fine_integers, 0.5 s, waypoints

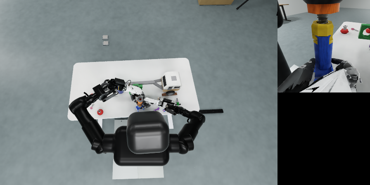R 295 4 78, -47 85 -26, 87 48 0, 31, tips -17 117 199, -17 166 214, -29 117 165, -49 121 160, -70 124 156. L 294 4 244, -61 -33 -71, 50 -86 -3, 39, tips 19 100 206, 21 170 209, 30 114 158, 51 119 153, 72 125 149. Camera 2 26 1207, 35 -1 -94, 0 -100 1
29473,398,7778,-9622,-16333,-7401,3115,-1707,11703,19950,-1740,16582,21432,-2867,11716,16484,-4942,12113,15991,-6983,12407,15551,29373,364,24361,26606,7305,-10968,3910,1922,10023,20643,2071,16956,20901,3015,11427,15755,5095,11927,15303,7168,12456,14882

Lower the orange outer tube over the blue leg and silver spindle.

29476,401,7783,-9629,-16334,-7394,0,-1706,11685,19955,-1738,16594,21431,-2867,11716,16484,-4942,12113,15991,-6983,12407,15551,29309,394,23066,26603,7279,-11005,0,1921,10020,20643,2071,16959,20901,3008,11428,15737,5095,11927,15302,7168,12456,14882
